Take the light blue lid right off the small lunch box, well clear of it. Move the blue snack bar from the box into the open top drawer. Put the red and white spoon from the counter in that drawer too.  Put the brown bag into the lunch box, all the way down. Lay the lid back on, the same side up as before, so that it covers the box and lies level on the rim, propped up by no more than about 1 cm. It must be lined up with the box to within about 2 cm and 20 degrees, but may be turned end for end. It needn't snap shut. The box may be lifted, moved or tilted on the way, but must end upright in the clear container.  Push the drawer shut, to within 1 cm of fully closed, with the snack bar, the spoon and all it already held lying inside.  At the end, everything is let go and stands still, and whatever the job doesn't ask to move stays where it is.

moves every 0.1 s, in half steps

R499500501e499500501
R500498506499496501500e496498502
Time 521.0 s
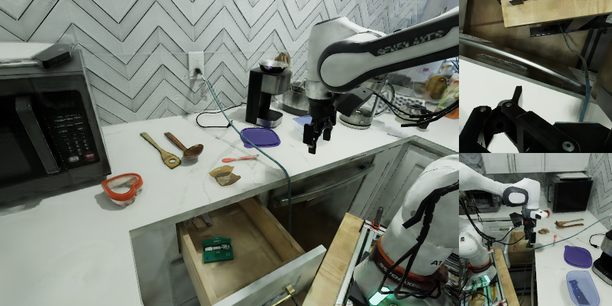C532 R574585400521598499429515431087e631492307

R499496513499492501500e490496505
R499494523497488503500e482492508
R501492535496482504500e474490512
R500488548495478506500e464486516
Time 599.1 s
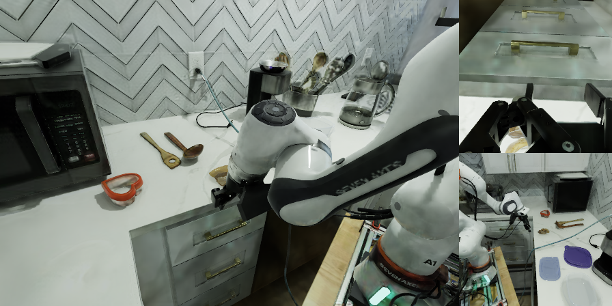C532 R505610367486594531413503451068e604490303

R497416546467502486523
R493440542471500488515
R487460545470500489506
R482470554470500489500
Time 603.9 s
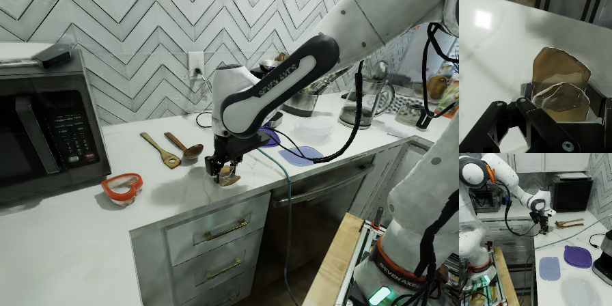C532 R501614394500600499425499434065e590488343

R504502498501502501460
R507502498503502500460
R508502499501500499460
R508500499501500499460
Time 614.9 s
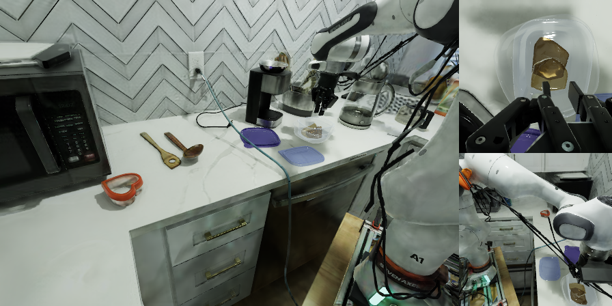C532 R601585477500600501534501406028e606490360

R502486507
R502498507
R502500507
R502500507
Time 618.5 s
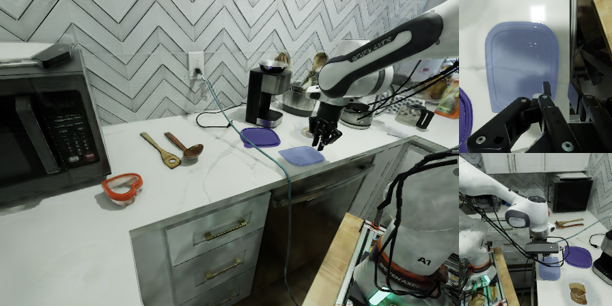C532 R584597423499600505538505408027e613487313

R493504499506502505500
R494502498504502504500
R496500496
R497498497
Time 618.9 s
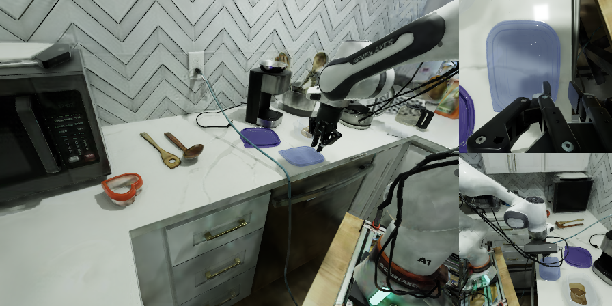C532 R583598423497600507537507407027e614487312

hold
hold
hold
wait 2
R500524500
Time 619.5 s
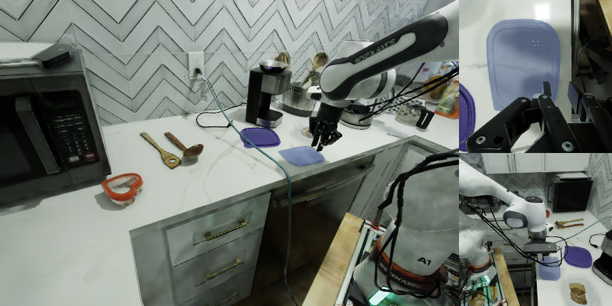C532 R583597423497600508537508407027e614487311

R500544500
R500544500
R500550500
R499548504
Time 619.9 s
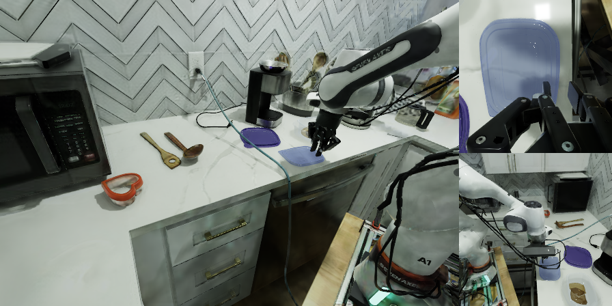C532 R583603422497600508537509407027e613487313

R499546504
R499536504
R499532504
R499526504
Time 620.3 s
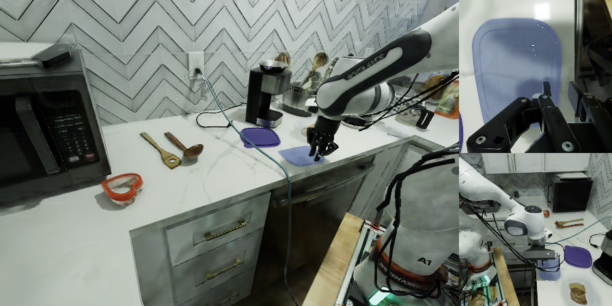C532 R583608422497600508536508407027e612486316

R499526504
R499522504
R499522504
R499520504
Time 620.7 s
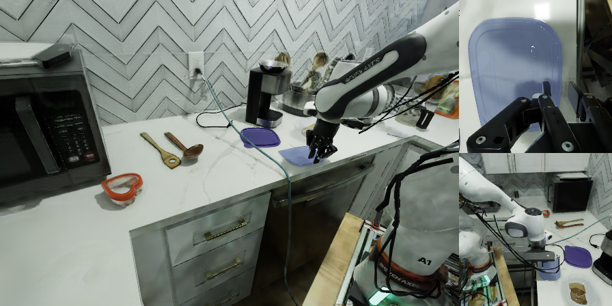C532 R583610422497600508536508407027e612486318

R499520504
R499520504
R499516504
R499512504
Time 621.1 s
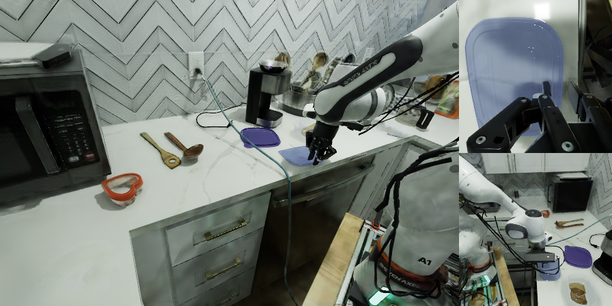C532 R583612422497600508536508407027e611486320

R499508504
R497506503
R497504503
R499504504
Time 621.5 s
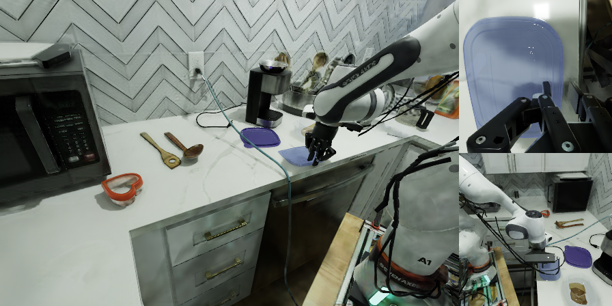C532 R583613422497600507536508407027e611485321

R500500503
hold
hold
hold
hold
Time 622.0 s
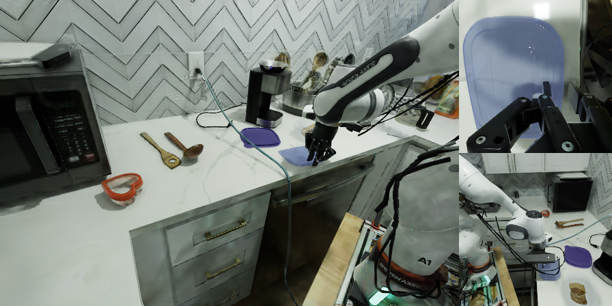C532 R583613423497600507537508407027e611485321

hold
hold
hold
hold
hold
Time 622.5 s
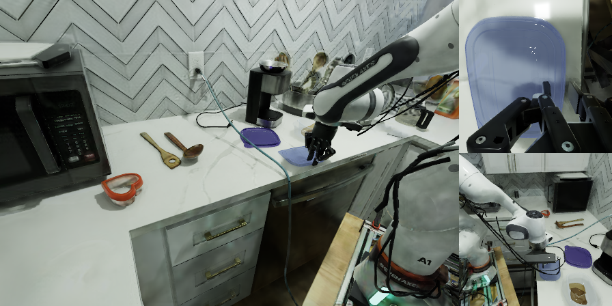C532 R583613423497600508537508407027e611485321

R501500499500502500472
R501500499500502500472
R501500499500500500476
R501500499500500500485
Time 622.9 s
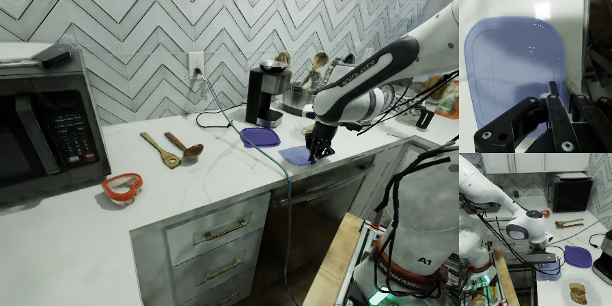C532 R583613423497600508537508407012e611485321

R503502497499500499487
R503502497499500499488
R503502497499500499488
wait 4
R501462499
R501422499
R501384501
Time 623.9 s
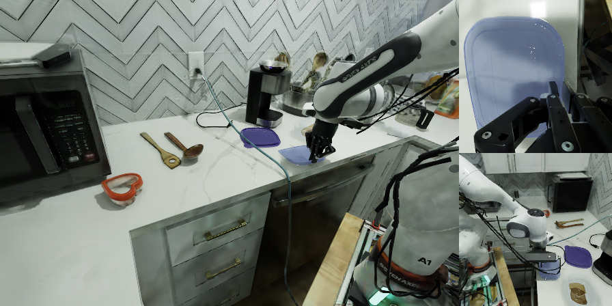C532 R582609422497600504537505407012e612486319

R502356504
R511358518507502501490
R522372530508502499490
R536410553507504498490
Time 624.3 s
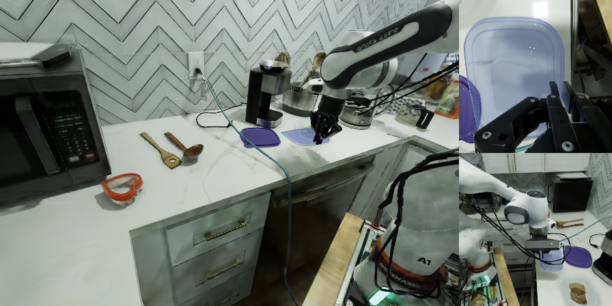C532 R583590424496600506536507407012e614487311

R547442574505504497490
R552468586
R554484593
R553490600
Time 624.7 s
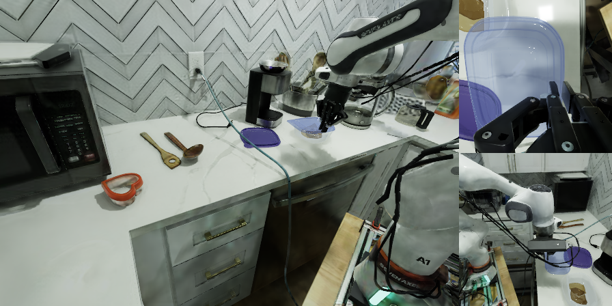C532 R589584434495600508534509407012e613486315

R552492605500500494490
R541492587
R541492587500502494490
R542490588
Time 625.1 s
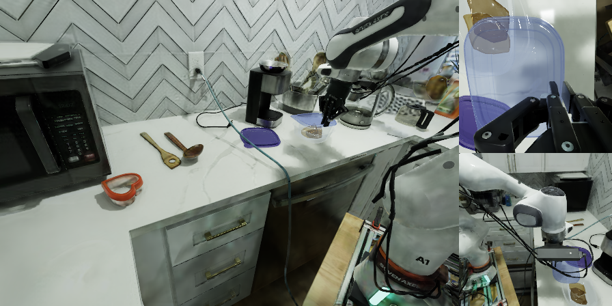C532 R595584446495600507533508406012e611485326

R548488596
R542488580
R542492582
R541496584501500496490
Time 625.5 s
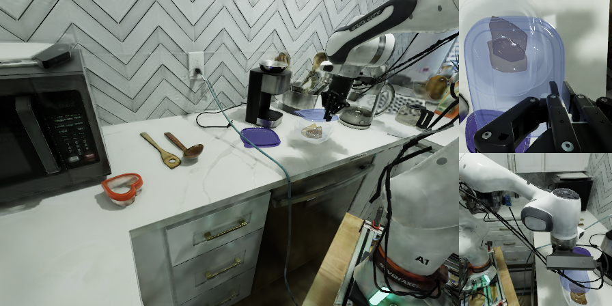C532 R601583456496600507533508406012e610485336

R536496580
R527512564
R517524547
R508534531
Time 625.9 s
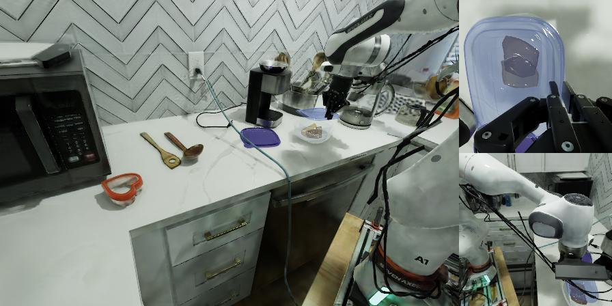C532 R605585463498600506532506406012e609486344

R503534524
R501528523
R500522521506500502490
R500520518507500504490
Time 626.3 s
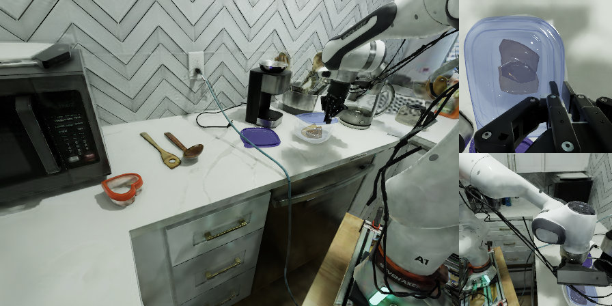C532 R606590464498600504532504406012e608486347

R498518517509500502490
R498518514509500502490
R498520511507500501490
R496518510507500501490
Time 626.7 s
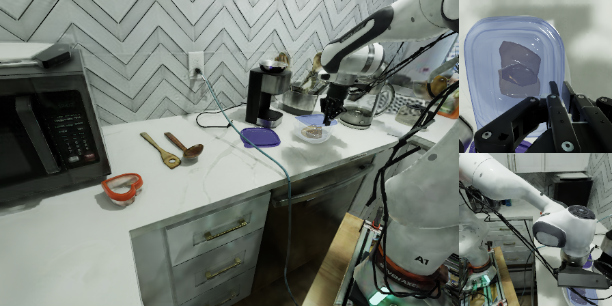C532 R606593465498600504532504405012e608487349

R496512510509500502490
R496508510509500502490
R496504510509500502490
R496502510507500504490
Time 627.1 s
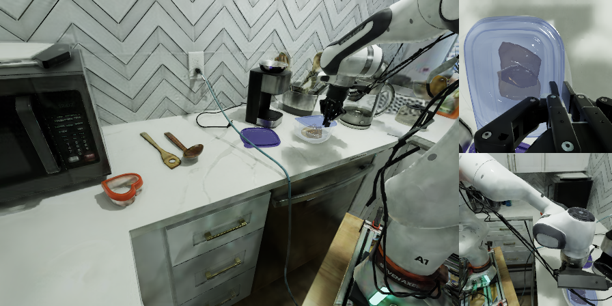C532 R606594465498600504532505405012e608487349

R496500510506500502490
R496500510507500501490
R499500507507500501490
hold
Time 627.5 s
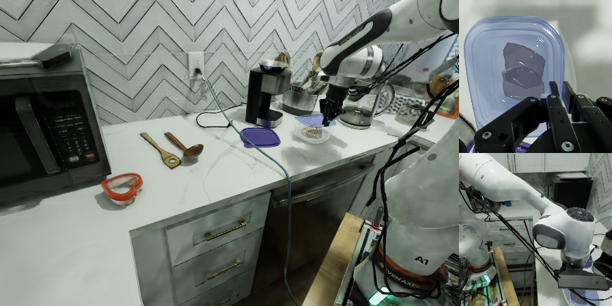C532 R606594466498600507532507406012e608487349

hold
R498498496
R498496496
R498496496
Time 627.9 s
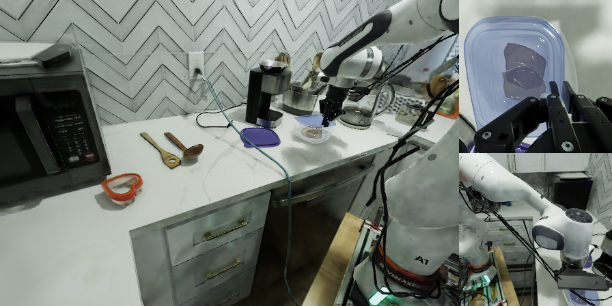C532 R606595466498600508532508406012e608487349

R498496496
R498496496
hold
hold
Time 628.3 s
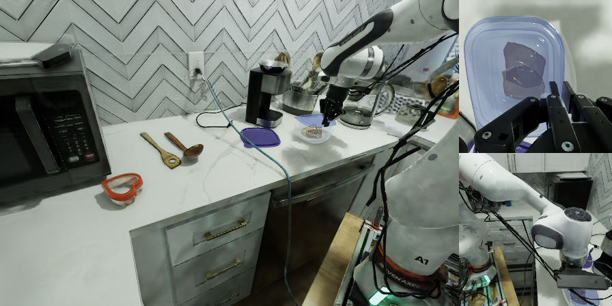C532 R606594466497600508532508406012e608487349

hold
hold
hold
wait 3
R501500501499500499516
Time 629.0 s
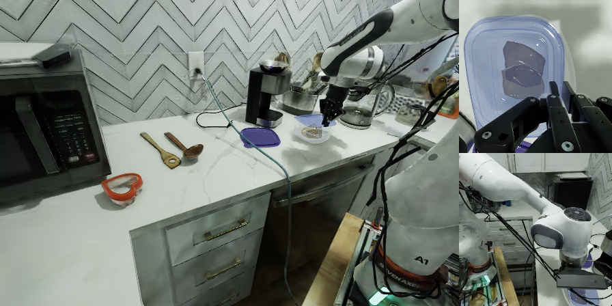C532 R606594466497600508532508406012e608487348

R500500503499500499516
R500500503499500499516
R501500501499500499508
hold
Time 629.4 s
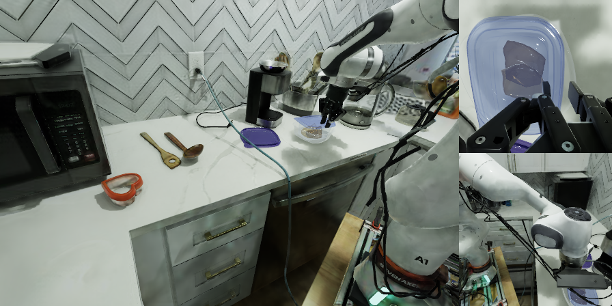C532 R605594466497600508532508406028e608487348

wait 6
R501470501
R500440503
R502414504500500500540
R503398500500500500540
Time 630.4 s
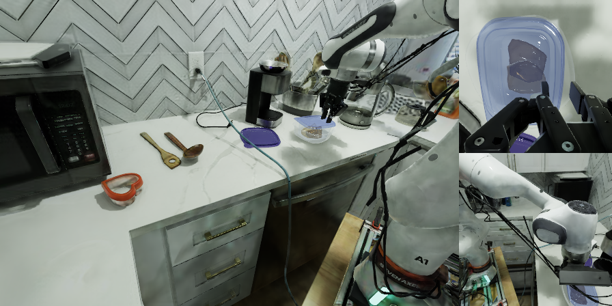C532 R605587466497600507533507406035e608486347

R504392496501502499540
R502392494501502499540
R502424494501502499539
R502456494501502499530
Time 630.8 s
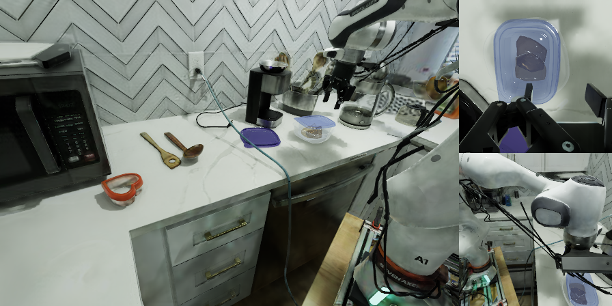C532 R605573467496600507533508406070e609486343

R502484494500502497521
R502500494500502497513
R501502496
hold
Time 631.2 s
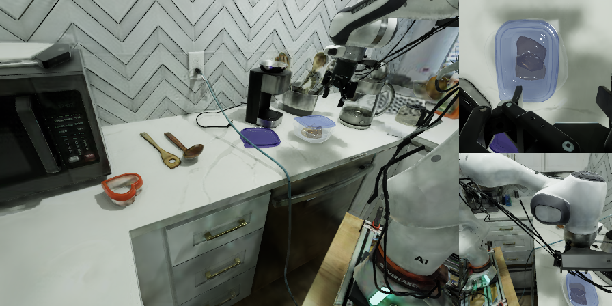C532 R605571466497600507533508406087e609486343

hold
hold
hold
hold
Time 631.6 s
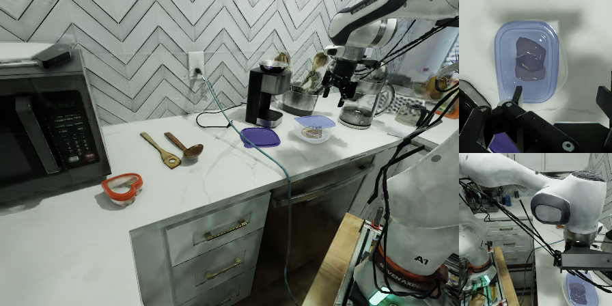C532 R606571466498600507532508406087e609486343

hold
hold
hold
hold
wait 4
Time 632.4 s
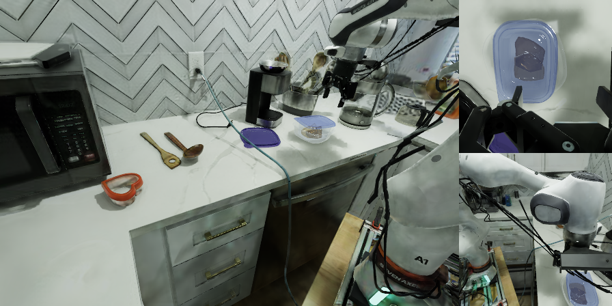C532 R606572466498600507532507406087e609486342

hold
hold
hold
hold
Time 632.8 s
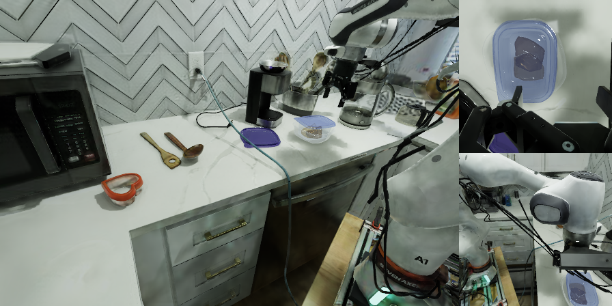C532 R606571466498600507532507406087e609485342

hold
hold
hold
hold
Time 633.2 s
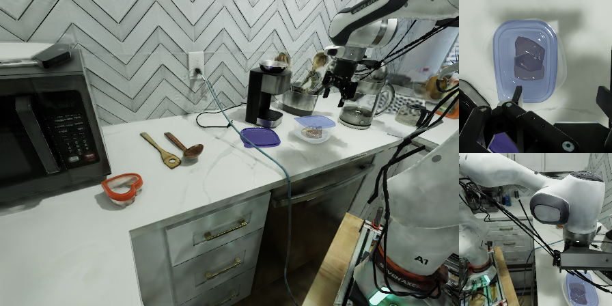C532 R605571466498600507532508406087e609485342

hold
hold
hold
hold
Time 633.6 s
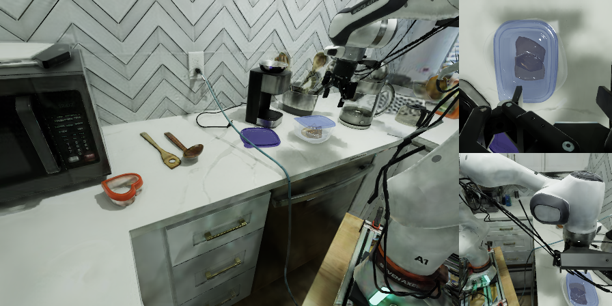C532 R605572466498600507532508406087e609485342

done
